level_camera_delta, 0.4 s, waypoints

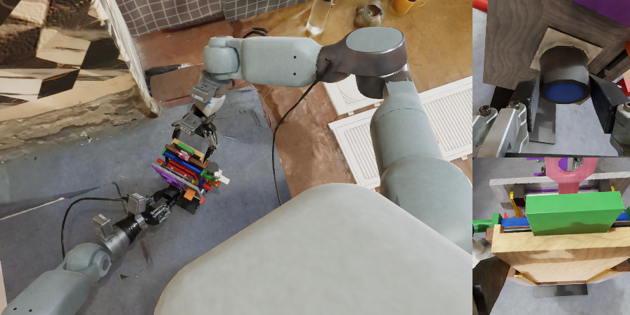R -133 967 298, -35 73 -59, -87 -2 49, 95. L -187 1040 204, 59 44 68, 80 -40 -44, 42. Camera 1202, 0 96 29, 100 0 0

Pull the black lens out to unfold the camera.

R500500500500500500488 L483500470500500500488
